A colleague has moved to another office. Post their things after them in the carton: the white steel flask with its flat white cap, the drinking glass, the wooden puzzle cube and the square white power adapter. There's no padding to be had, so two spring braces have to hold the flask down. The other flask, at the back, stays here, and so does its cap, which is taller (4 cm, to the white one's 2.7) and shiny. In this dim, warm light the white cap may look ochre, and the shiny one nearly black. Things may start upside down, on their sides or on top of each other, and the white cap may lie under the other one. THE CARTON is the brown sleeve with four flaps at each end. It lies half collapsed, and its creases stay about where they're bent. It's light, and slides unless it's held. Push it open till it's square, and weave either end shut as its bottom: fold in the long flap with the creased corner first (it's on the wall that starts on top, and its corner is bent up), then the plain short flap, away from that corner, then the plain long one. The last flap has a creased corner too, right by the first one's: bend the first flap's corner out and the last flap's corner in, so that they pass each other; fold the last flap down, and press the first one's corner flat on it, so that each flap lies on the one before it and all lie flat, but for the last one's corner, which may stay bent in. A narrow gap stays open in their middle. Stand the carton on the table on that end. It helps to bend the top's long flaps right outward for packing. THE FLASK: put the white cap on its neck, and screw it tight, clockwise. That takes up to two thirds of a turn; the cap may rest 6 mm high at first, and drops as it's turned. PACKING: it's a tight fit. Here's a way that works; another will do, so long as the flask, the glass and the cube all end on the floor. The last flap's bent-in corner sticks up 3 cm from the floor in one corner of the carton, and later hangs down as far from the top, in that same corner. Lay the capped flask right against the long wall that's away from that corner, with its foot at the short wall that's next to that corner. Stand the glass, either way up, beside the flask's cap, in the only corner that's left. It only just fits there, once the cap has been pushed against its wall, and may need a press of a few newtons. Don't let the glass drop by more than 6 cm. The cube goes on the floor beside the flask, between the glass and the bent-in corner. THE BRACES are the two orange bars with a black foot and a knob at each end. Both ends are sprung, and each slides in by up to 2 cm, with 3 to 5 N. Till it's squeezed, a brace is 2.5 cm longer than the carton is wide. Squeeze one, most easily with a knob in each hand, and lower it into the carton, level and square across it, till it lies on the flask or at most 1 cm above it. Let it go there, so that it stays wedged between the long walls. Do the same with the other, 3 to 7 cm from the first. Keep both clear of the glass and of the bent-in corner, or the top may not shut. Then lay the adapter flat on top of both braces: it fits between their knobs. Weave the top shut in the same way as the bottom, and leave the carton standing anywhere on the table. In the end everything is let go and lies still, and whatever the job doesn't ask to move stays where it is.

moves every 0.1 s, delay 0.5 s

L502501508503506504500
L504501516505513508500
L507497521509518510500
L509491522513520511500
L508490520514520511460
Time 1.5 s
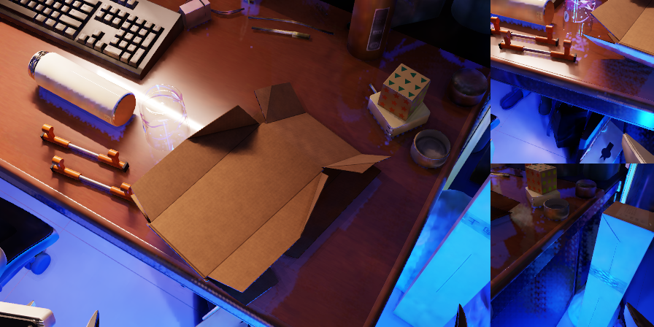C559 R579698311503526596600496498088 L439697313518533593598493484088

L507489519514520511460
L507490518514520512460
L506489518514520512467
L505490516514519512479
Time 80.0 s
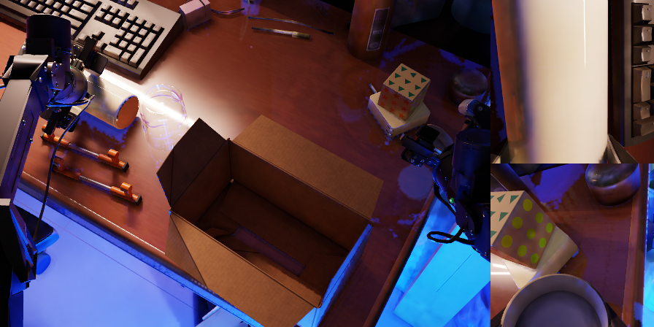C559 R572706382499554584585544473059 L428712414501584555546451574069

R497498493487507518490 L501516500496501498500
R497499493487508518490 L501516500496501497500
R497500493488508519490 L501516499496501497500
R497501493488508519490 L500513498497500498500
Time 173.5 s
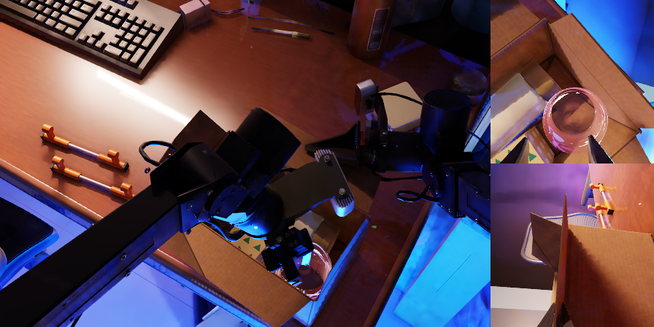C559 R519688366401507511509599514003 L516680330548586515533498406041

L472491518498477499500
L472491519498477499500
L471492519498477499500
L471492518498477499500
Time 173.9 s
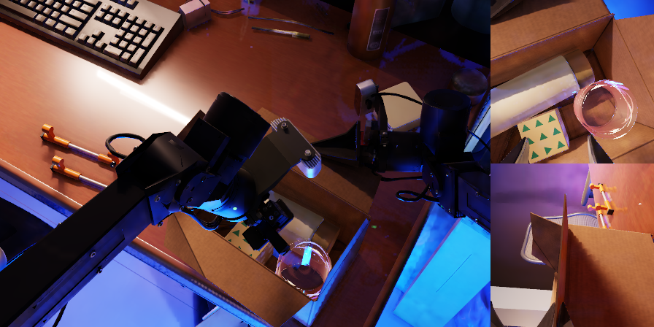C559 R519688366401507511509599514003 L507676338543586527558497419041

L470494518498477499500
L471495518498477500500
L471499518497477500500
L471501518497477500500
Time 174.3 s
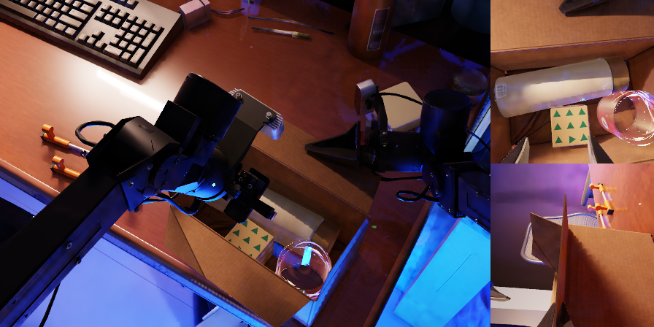C559 R519688366401507511509599514003 L498673345536586537578495438041

L470503518496477500500
L471504517497476501500
L471507516496476501500
L472508516496477501500
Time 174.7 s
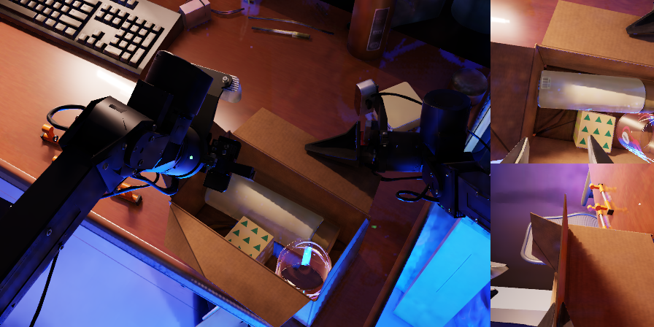C559 R519688366401507511509599514003 L487669353526585545592493461041

L472510516497477501500
L473511515497477501500
L474513514497477501500
L474515514496476501500
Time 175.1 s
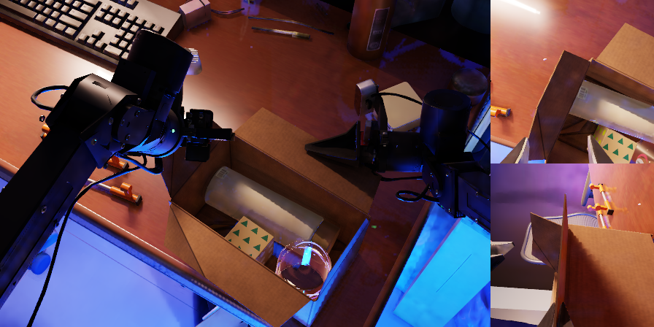C559 R519688366401507511509599514003 L477669361513587549599492488041

L475518512496476501500
L476520511497476501500
L478522510497476502500
L479523510497476502500
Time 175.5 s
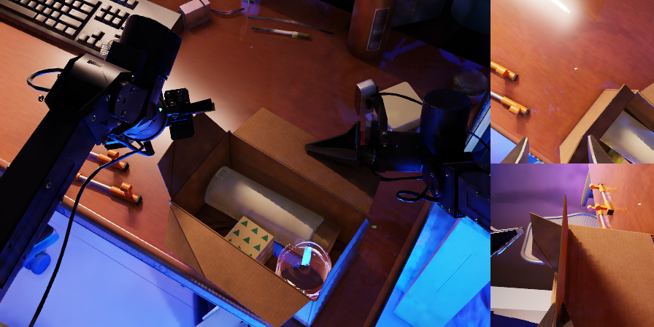C559 R519688366401507511509599514003 L468671367499588548598492516041

L480525509497476502500
L480527508497476502500
L481529507498476502500
L482530505498476503500
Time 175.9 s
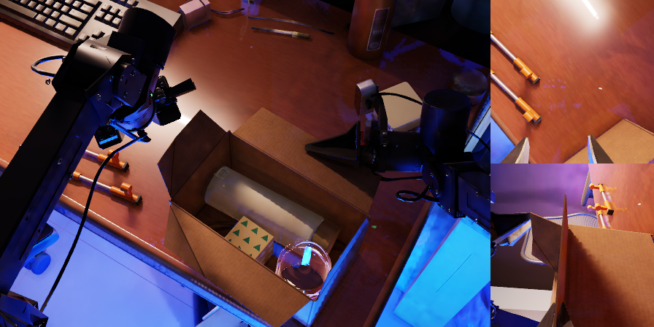C559 R519688366401507511509599515003 L459677373486589543590493543041

L484529504498478503500
L487526502498481503500
L489522501498484503500
L492512499499490503500
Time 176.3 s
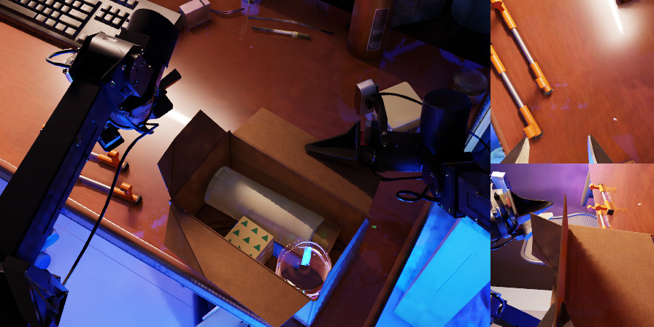C559 R519688366401507511509599515003 L453686377475590535575495566041

L492511498498492503500
L492511498499492503500
L492513498498492503500
L493512498498492503500
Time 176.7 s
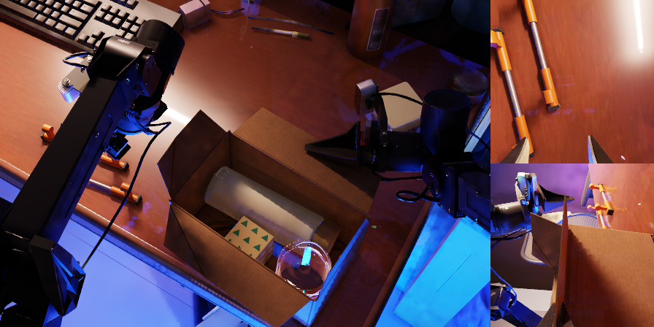C559 R519688366401507511509599515003 L449696380466590527557497582041

L493510498498493503500
L492510497498494504500
L493509497498494504500
L493508497499494503500
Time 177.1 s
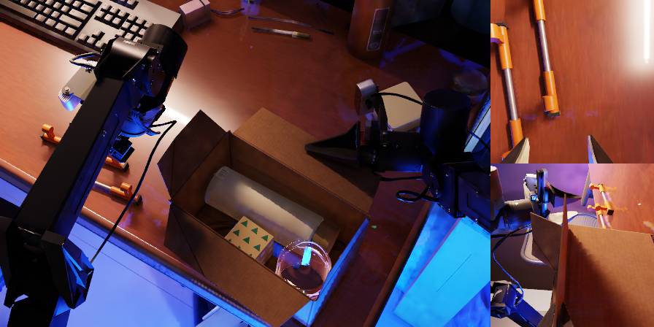C559 R519688366401507511509599515003 L448700380463590524549497587041

L494506496498496503500
L495502497499498503500
L495500497499499503500
L495501496498499502500
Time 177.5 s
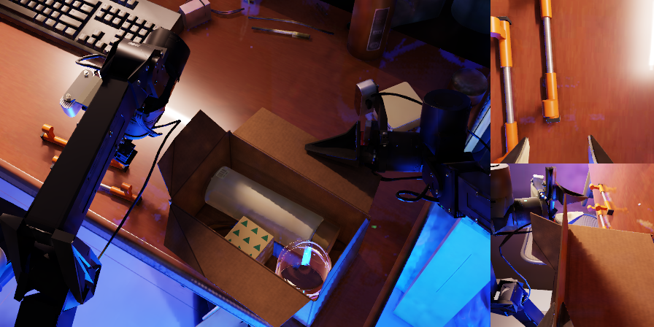C559 R519688366401507511509599515003 L447703381461590521543498590041

L496498498
L496499498
L496502496498499502500
L496503496498499503500
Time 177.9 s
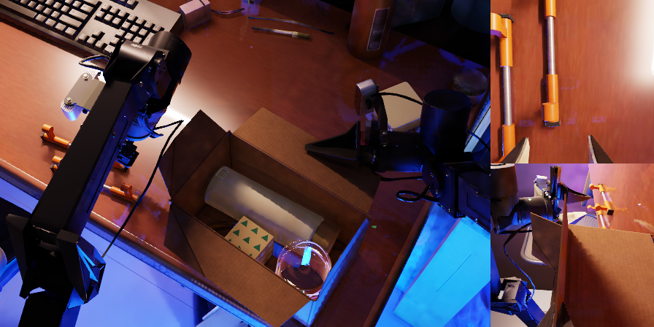C559 R519688366401507511509599515003 L447705381460589519540499592041

L496503496498499502500
L497501497
L497501497
L497500497
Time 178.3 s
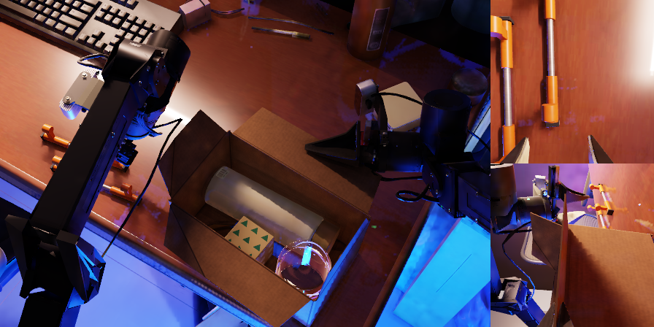C559 R519688366401507511509599515003 L446704381460589520540498592041

L496501497
L497501497
L497501497
L497501497
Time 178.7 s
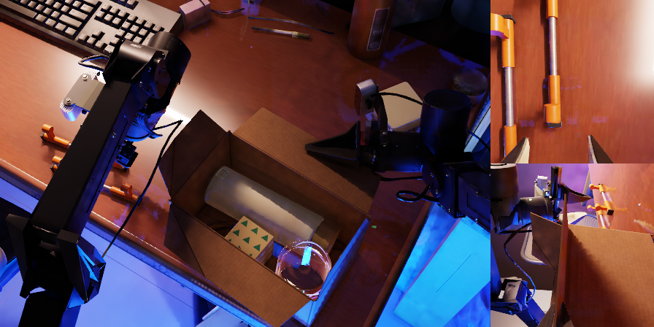C559 R519688366401507511509599515003 L446705381460589519540498592041

L497500497
L497500497
L497500497
L497500497
L497501497
L497501497
L496501497
L496502496498499502500
L496503496498499503500
L496503496498499503500
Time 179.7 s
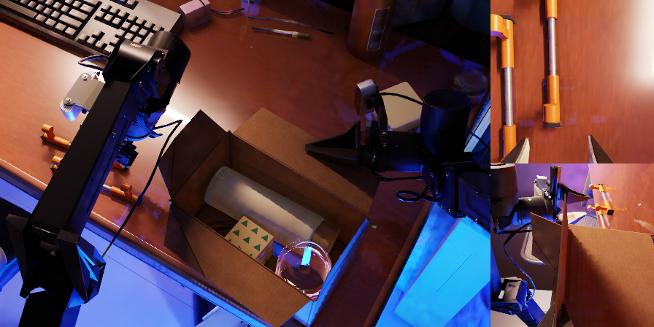C559 R519688366401507511509599515003 L446705381460589519540498592041

L496503496498499502500
L496503496498500502500
L497502497
L497497499
